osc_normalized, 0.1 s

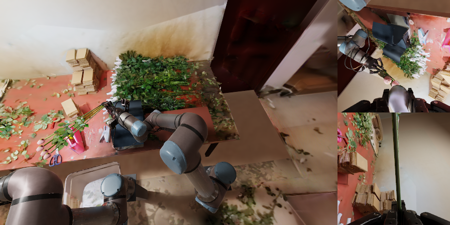R 436 354 353, 67 73 -9, 17 -4 99, 7. L 25 664 400, 82 -52 -23, 32 76 -57, 32. Camera -127 -3 1103, 52 -3 -85, -10 -100 -2

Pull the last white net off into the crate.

[0.000, 0.000, 0.000, 0.000, 0.000, 0.000, 0.99, -0.003, 0.002, -0.002, 0.000, 0.000, 0.000, 0.84]
